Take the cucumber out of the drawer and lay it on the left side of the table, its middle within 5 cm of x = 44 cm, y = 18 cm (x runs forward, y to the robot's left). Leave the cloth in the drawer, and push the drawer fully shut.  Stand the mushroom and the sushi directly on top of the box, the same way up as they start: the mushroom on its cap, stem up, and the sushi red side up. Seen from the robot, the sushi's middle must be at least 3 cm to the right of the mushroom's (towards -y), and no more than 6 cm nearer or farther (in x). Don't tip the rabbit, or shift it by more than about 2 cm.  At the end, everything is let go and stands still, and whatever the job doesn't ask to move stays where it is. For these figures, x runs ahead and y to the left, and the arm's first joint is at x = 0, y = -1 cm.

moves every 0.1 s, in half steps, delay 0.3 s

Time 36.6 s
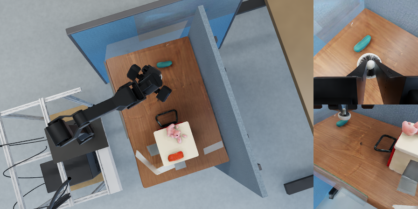C585 R503795300542576549578498437010

R505434325503568494500
R487442347503562494500
R478452375502550496500
R477464409502538496500
R485478446501522499500
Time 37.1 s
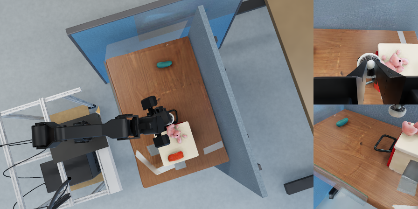C585 R512778259564574520532498405010

R494490479501510499500
R499498496
hold
hold
hold
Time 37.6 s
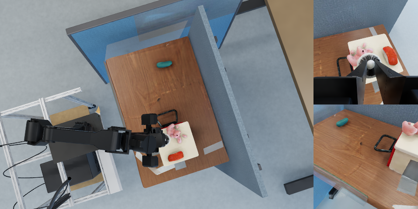C585 R508770239569572501503499400010

hold
R506526483500506506500
R515576455502518514500
R514592448504520518500
R507554469503512511500
R502510493
hold
